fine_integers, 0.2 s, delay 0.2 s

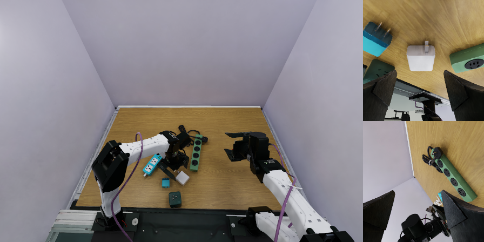R 320 -216 192, 83 20 -53, -53 -1 -85, 83. L 217 26 62, -2 -2 -100, 77 -63 -1, 83. Camera -122 -21 828, 67 5 -74, 3 -100 -3
32034,-21636,19233,-16575,14628,-7098,8260,21681,2612,6196,28330,13409,-464,8260

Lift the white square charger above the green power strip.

32314,-21356,20284,-16448,14501,-7122,8260,21470,2380,6339,28399,13521,-663,8260
